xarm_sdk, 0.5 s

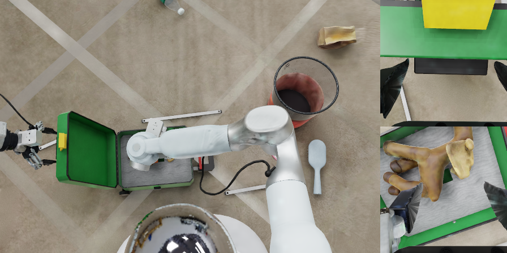R 413 69 193, 22 -9 -97, -38 -92 -1, 67. L 418 383 329, 0 -62 -78, -100 0 0, 92. Camera 99 -10 1425, 30 -3 -95, -10 -99 0
right.set_servo_cartesian([412.8, 68.7, 193.4, -179.7, -13.7, -22.5])
right.set_gripper_position(617)
left.set_servo_cartesian([417.7, 382.6, 328.8, 180.0, -38.4, -90.2])
left.set_gripper_position(846)

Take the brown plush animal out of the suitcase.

right.set_servo_cartesian([413.9, 105.5, 187.5, -179.8, -12.1, -23.9])
right.set_gripper_position(630)
left.set_servo_cartesian([417.9, 382.5, 329.0, 180.0, -38.4, -90.1])
left.set_gripper_position(847)
